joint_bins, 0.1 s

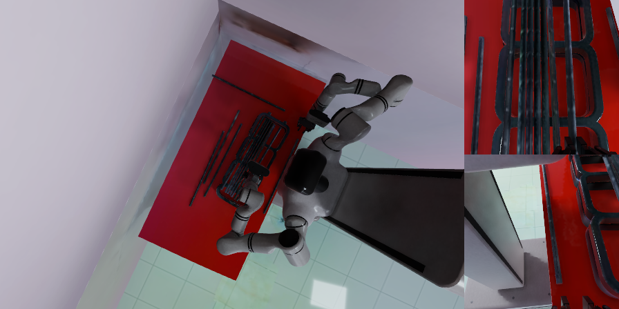R joints -36 68 -97 -121 -89 -72 89, 54 -246 63, -1 51 -86, 100 -6 -5, 24. L joints -44 -96 122 124 117 98 -171, 190 71 92, -1 -24 -97, -100 9 -1, 10. Camera 302 68 1326, 2 -4 -100, -91 -42 0

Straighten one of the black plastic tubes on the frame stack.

127 130 126 128 126 129 125 98 128 128 128 128 128 128 128 0
